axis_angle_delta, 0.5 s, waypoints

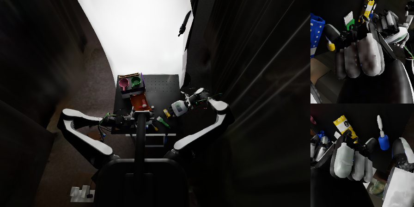R 343 -242 14, -27 -9 -96, 23 -97 2, 32, tips 36 100 70, 38 43 76, 23 74 6, 39 72 -7, 54 70 -19. L 292 -7 18, -24 -21 -95, 18 -97 17, 30, tips 34 -102 75, 36 -46 77, 19 -74 13, 34 -73 -1, 48 -73 -14. Camera -162 -47 1163, 46 -2 -89, -7 -100 -1

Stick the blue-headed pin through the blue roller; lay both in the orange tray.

right position: -0.1 0.3 -0.6; rotation: 0.58 0.44 0.69 0.4; gripper: 0.0; thumb: 0.1 -0.9 -0.2; index: 0.0 0.9 -0.3
left position: 0.1 0.1 -0.3; rotation: 0.31 0.35 0.88 0.5; gripper: 0.0; thumb: 0.0 0.2 0.0; index: 0.0 0.0 0.0
